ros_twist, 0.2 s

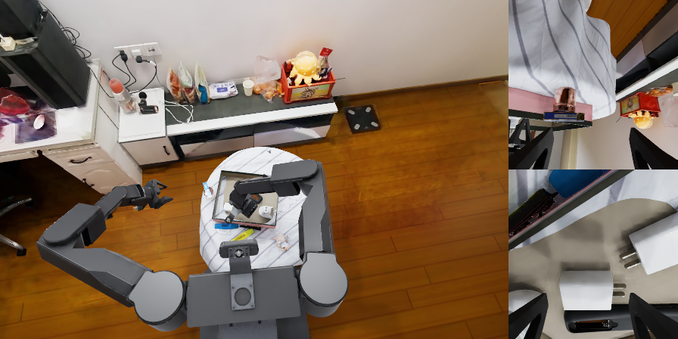R 365 -11 56, 10 -9 -99, 68 74 0, 68. L 440 326 114, 29 -57 -77, 89 45 0, 64. Camera -14 -35 1238, 43 -3 -90, -8 -100 -1

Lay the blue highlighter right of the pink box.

right_twist: {linear: {x: -0.046, y: 0.074, z: 0.133}, angular: {x: 0.08, y: -0.19, z: -0.46}}
right_gripper: {position: 0.062}
left_twist: {linear: {x: 0.000, y: 0.000, z: 0.000}, angular: {x: 0.00, y: 0.00, z: 0.00}}
left_gripper: {position: 0.065}
